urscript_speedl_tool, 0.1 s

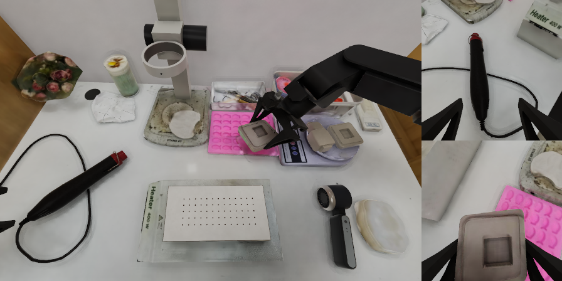R 127 399 251, -60 76 -24, -37 0 93, 74. L -367 345 63, 55 72 42, 61 -1 -79, 69. Base. Camera 485, 0 87 50, 100 0 0

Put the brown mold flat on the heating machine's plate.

speedl(in_tool([0.160, -0.037, -0.116, -0.24, -0.05, 0.21]), a=5) # right
rq_move(108) # right
speedl(in_tool([0.000, 0.000, 0.000, 0.00, 0.00, 0.00]), a=5) # left
rq_move(78) # left
set_base([0.000, 0.000, 0.00])
